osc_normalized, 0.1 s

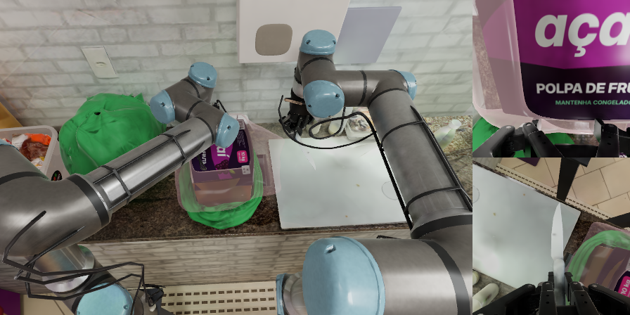R 454 -209 305, 0 0 -100, -41 91 0, 18. L 503 142 204, -1 28 -96, -100 -6 -1, 70. Camera -91 -1 981, 56 -2 -83, -5 -100 0

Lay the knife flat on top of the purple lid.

[-0.002, 0.001, 0.001, 0.000, 0.000, 0.000, 1.00, -0.002, -0.012, 0.000, 0.000, 0.000, 0.000, -0.59]
